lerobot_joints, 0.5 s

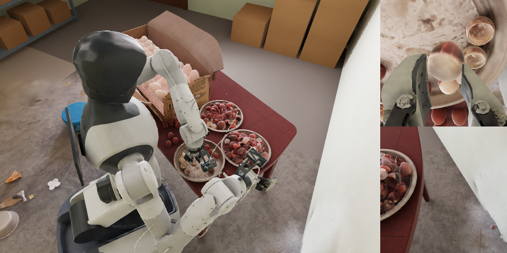R joints -80 -58 120 -130 -35 -7 77, 458 -344 288, 93 25 -27, 26 -97 -3, 126. L joints 156 99 -156 -93 -29 9 -62, 282 -87 86, 3 4 -100, -98 -20 -4, 25. Camera 3 -717 1123, 25 61 -75, 93 -38 0
{"right_j1.pos": -80.4, "right_j2.pos": -58.0, "right_j3.pos": 120.0, "right_j4.pos": -130.3, "right_j5.pos": -35.2, "right_j6.pos": -7.0, "right_j7.pos": 77.4, "right_grip.pos": 100, "left_j1.pos": 156.3, "left_j2.pos": 98.8, "left_j3.pos": -156.0, "left_j4.pos": -93.2, "left_j5.pos": -28.8, "left_j6.pos": 9.0, "left_j7.pos": -62.2, "left_grip.pos": 20}

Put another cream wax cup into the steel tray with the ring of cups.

{"right_j1.pos": -80.4, "right_j2.pos": -58.0, "right_j3.pos": 120.0, "right_j4.pos": -130.3, "right_j5.pos": -35.2, "right_j6.pos": -7.0, "right_j7.pos": 77.4, "right_grip.pos": 100, "left_j1.pos": 161.1, "left_j2.pos": 105.7, "left_j3.pos": -151.8, "left_j4.pos": -87.3, "left_j5.pos": -30.5, "left_j6.pos": 9.6, "left_j7.pos": -56.0, "left_grip.pos": 32}
